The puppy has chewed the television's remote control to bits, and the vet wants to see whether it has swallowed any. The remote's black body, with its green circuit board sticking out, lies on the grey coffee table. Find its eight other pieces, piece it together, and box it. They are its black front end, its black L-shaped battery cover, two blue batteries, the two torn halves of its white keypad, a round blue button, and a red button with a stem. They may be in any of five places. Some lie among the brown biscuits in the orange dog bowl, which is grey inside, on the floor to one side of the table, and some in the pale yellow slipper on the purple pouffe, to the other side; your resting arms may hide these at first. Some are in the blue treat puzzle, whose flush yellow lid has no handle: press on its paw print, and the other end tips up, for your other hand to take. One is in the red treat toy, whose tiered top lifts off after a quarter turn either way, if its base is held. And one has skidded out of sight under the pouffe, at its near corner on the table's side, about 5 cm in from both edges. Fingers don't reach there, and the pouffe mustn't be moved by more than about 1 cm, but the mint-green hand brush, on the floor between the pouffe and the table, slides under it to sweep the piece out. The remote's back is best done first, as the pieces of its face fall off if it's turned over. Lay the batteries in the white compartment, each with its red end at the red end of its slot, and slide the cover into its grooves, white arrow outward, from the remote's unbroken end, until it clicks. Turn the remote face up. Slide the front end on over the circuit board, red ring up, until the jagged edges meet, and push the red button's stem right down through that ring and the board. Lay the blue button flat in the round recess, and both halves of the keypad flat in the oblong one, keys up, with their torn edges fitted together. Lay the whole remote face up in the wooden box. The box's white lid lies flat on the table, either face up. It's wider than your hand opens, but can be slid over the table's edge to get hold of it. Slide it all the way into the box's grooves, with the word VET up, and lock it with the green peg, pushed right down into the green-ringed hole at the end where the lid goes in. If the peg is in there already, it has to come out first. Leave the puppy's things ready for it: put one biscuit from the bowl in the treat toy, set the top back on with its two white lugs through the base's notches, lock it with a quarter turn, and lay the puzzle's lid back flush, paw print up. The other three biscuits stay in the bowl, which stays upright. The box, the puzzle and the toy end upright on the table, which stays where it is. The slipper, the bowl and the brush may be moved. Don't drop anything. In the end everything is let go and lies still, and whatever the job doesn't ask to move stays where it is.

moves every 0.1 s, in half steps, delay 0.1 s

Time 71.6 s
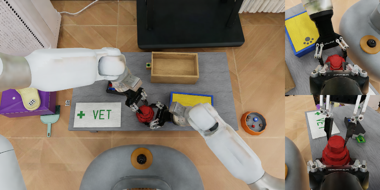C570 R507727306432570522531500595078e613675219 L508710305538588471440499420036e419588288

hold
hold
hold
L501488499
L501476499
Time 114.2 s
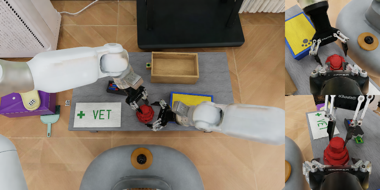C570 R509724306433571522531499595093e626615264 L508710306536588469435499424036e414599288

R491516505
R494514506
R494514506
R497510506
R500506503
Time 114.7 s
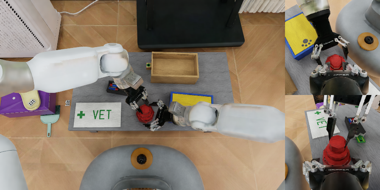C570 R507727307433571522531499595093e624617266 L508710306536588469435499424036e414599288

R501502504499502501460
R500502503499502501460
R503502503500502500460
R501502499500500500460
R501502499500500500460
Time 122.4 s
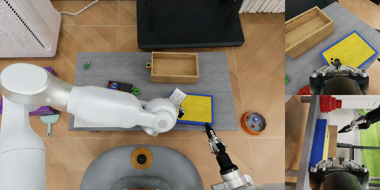C570 R572709291466507594491400504018e642625227 L543708312534586538577498436000e431617293

R537514487503508489500
R530512488502506490500
R524512491500506492500
R519508493500504494500
R516506493502504496500e502504479
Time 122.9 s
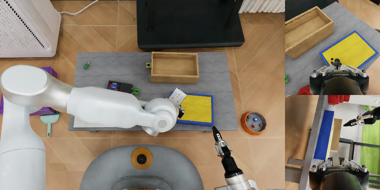C570 R580712289473508596483401503018e642626223 L543708312534586538577498436000e431619293

R514506495503504494500e503504475
R517508492500504494500
R516508490500502494500
R511504495 Le497512497
R506504497 Le497512497
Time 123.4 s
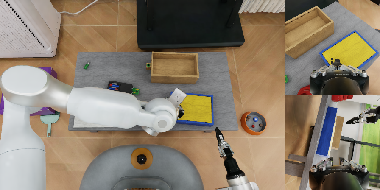C570 R583713288475507597479402502018e642626220 L543708312534586538577498436000e430620293

hold
hold
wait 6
R491500517 L504522504
R484502532500500497500 L508540509
R481496535 L506542503
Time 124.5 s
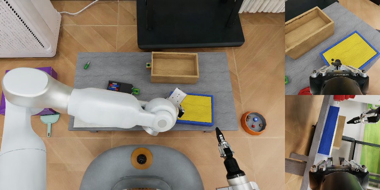C570 R583714289476508597478403503018e642627220 L543710313534586539577499436000e430622292

R487494518 L506534503
R493496507e500504486 L507530502e507528496
R494498503e500502483 L506528500e506528494
L506520497
L506514500
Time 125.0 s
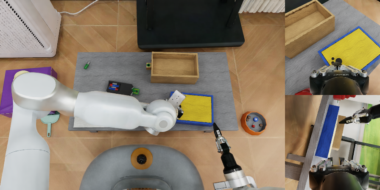C570 R581713293475507597477403502018e642628219 L544717315533586538577499436000e432628292

L507514499
L504518499
L503516497
L502516496
Re500502486 L502510496e502514496
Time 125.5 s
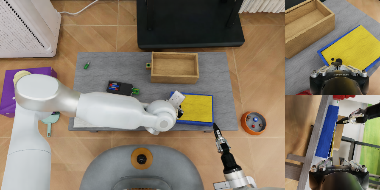C570 R581713293475507597478403502018e642628219 L545720315534586538577499436000e433630291

Re500502486 L502506496e500512497
hold
hold
hold
hold
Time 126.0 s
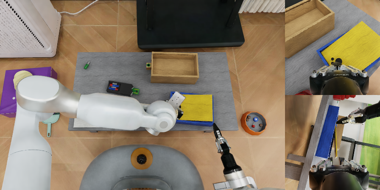C570 R581713293475508597478403502018e642628217 L545721315534586538577498436000e433631291

hold
hold
hold
hold
R493500513500500497500
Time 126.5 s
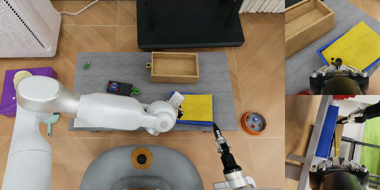C570 R581713293475508597478403502018e642628217 L545721315534586538577498436000e433631291

R487500521
R482494525501500499500
R487494518
R491496517
R494498517
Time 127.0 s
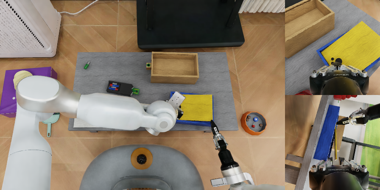C570 R578714296476509597476403503018e642629218 L545721315534586538577498436000e433631291

R494498517e500508492
R494500517e499508490
R498502516
R498502513
R498500507501500499482
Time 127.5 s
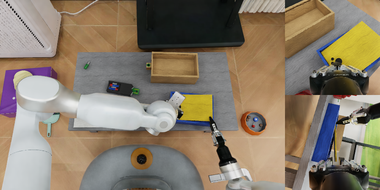C570 R577714300476508597476403502018e642630217 L545721315534586538577498436000e433631291

R498500504501500499482
R500500503501500499490
hold
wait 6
R500498503 L495472491
R500496503 L490444484
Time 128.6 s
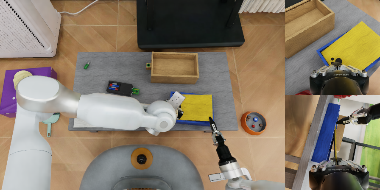C570 R577714301475508597475403502004e642630217 L545721314534586538577498436000e432631291

R500494500 L490430490
R506478500 L494448470496504504514
R513460502 L493466446490506510513
R510464502 L500474459496506507511
R519470515511500503497 L501484455494508508520
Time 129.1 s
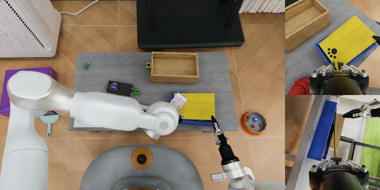C570 R579709301476508597475403502004e643627216 L542712305531590532575497434011e431626292

R533470526520500506497 L497494439490510512518
R544476532521500505497 L502494438490510510512
R549480537521500505497e496522493 L502494470496506504500
R554484542523500503497e495528491 L501492499
R553486538521500505497 L501492507e507474507
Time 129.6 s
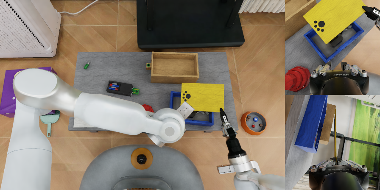C570 R587702309475490596480403485004e642629216 L542712292526594522571497430029e435624293

R556492538517498503497 L501492507e508470506
R560498542515498505497 L497494508
R561496547515500505497 L497496506
R560498548508500506497e492528497 L498496504
R560498548504500504497e493520493 L500496503
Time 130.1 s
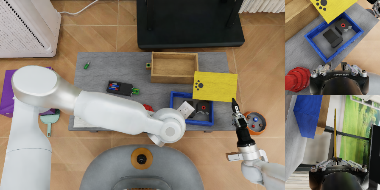C570 R601701319474476594486405472004e640636218 L542711293526594523571498430029e436621294

R565498545503500506497 L500498503
R539500526
R539506529494500503497 Le506486503
R544518538489498505497 Le506486503
R542510532493498504497e497508494
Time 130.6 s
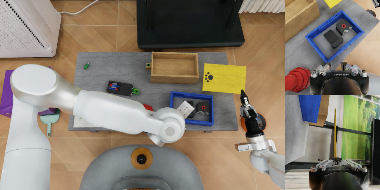C570 R612702329475477594491404474004e639639218 L542711293526594523571498430029e436620294

R526530519487500504497e496512490
R520560509477500508497
R514558506479500507497
R508552503483500505497
R503552500483500505497
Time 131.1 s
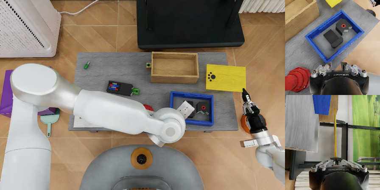C570 R618713333475489596496401488004e638641218 L542711293526594523571498430029e436619294

R501550499484500504497
R501538499487500504497
R501520499493500504497
R501516499
R500520500
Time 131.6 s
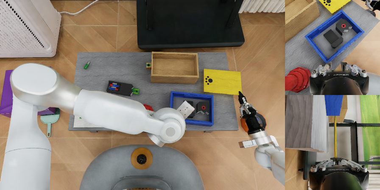C570 R618722333475499597499400498004e637643218 L542711293526594523571498430029e436619294

R499520499
R500516497497498500497
R501514499
R501514499
R499514499
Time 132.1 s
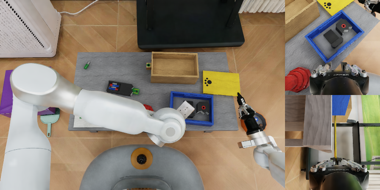C570 R619727333475500597499400500004e636646219 L542711293526594523571498430029e436619294

R499512499
R499506499500500500514
R499500499500500500514
R500498497500500500511
R500500497
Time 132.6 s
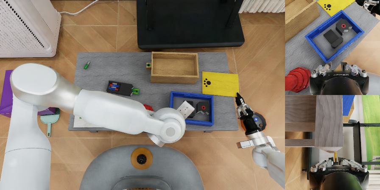C570 R618729333475500597499400500015e635647220 L542711293526594523571498430029e436619294

R501500499
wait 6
R505500482 L482500525501508501508
R509500463 L463502549500518503508
R510504458 L452502565501518504506
R507498463497500503500 L453502567501518501510e458448493
